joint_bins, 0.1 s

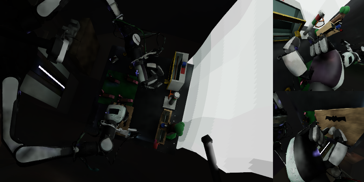R joints -26 -58 78 -96 63 -6, 394 -150 67, -12 4 -99, 2 -100 -4, 18, tips 20 93 72, 20 50 76, 16 74 8, 35 72 0, 52 73 -14. L joints 26 -64 69 60 -21 94, 554 92 132, 70 10 -70, 13 -99 -1, 32, tips 33 -98 69, 30 -39 70, 21 -72 11, 36 -69 -3, 50 -67 -14. Camera 531 -268 1162, -7 25 -97, 97 26 0

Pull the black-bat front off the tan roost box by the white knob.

127 127 129 126 128 132 0 128 128 128 128 128 128 128 128 128 128 128 128 128 128 128 128 128 128 128 128 128 102 128 128 128 128 128 128 128 128 128 128 128 128 128 128 128
